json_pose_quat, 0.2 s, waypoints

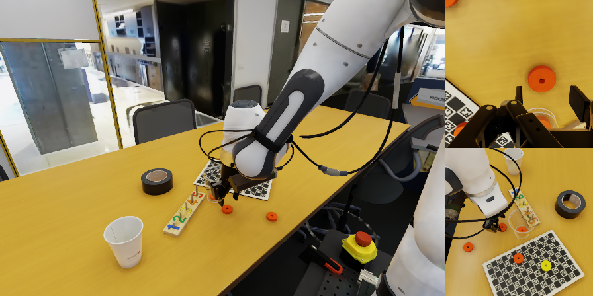R 483 -5 49, 15 -5 -99, 28 96 -1, 55. Camera 106 463 527, 60 -68 -43, -74 -67 2
{"arm": {"position": [0.483, -0.005, 0.049], "rotation": [0.076, 0.139, 0.987, -0.013], "gripper": 0.055}}

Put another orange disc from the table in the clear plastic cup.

{"arm": {"position": [0.485, -0.005, 0.024], "rotation": [0.074, 0.140, 0.987, -0.012], "gripper": 0.056}}
